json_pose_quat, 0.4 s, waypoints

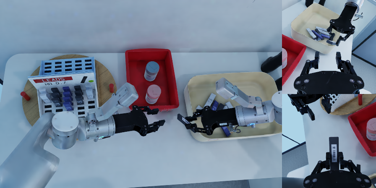R 470 -22 176, 1 84 -54, 92 -22 -34, 19. L 476 90 216, 21 -93 -30, -89 -31 34, 35. Camera 300 203 868, 35 -10 -93, -3 -99 10
{"right": {"position": [0.470, -0.022, 0.176], "rotation": [0.399, -0.737, -0.479, -0.263], "gripper": 0.019}, "left": {"position": [0.476, 0.090, 0.216], "rotation": [0.447, 0.713, -0.379, 0.385], "gripper": 0.035}}

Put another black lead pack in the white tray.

{"right": {"position": [0.469, -0.008, 0.178], "rotation": [0.431, -0.690, -0.517, -0.268], "gripper": 0.006}, "left": {"position": [0.476, 0.076, 0.214], "rotation": [0.491, 0.663, -0.419, 0.380], "gripper": 0.036}}
